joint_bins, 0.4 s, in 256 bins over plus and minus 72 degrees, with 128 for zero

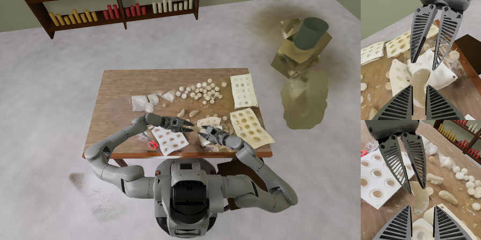R joints -92 -55 12 -156 25 -59 27, 434 -112 153, 60 50 -62, 78 -52 33, 39. L joints 22 65 62 -122 -28 15 -42, 459 -47 144, 13 -78 -61, -92 12 -36, 24. Camera -158 20 1288, 51 1 -86, -1 -100 -2

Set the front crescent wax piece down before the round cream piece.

181 121 106 157 216 99 52 88 129 137 123 137 109 138 132 28
